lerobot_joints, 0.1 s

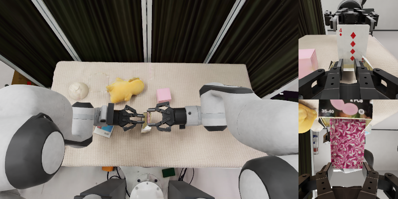R joints 5 19 -4 -141 87 95 -27, 405 0 171, -4 99 -13, -100 -5 -2, 53. L joints 3 28 1 -139 -85 98 122, 412 46 106, 2 -98 -17, -100 -3 1, 20. Camera 220 7 871, 36 0 -93, 3 -100 1
{"right_j1.pos": 4.7, "right_j2.pos": 19.5, "right_j3.pos": -3.6, "right_j4.pos": -141.5, "right_j5.pos": 86.8, "right_j6.pos": 95.4, "right_j7.pos": -27.2, "right_grip.pos": 62, "left_j1.pos": 3.1, "left_j2.pos": 28.2, "left_j3.pos": 1.4, "left_j4.pos": -138.9, "left_j5.pos": -85.1, "left_j6.pos": 98.3, "left_j7.pos": 121.8, "left_grip.pos": 24}

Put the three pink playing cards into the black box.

{"right_j1.pos": 4.6, "right_j2.pos": 26.1, "right_j3.pos": -2.5, "right_j4.pos": -138.5, "right_j5.pos": 89.6, "right_j6.pos": 94.9, "right_j7.pos": -31.2, "right_grip.pos": 36, "left_j1.pos": 3.1, "left_j2.pos": 28.3, "left_j3.pos": 1.5, "left_j4.pos": -138.8, "left_j5.pos": -85.0, "left_j6.pos": 98.5, "left_j7.pos": 121.7, "left_grip.pos": 23}
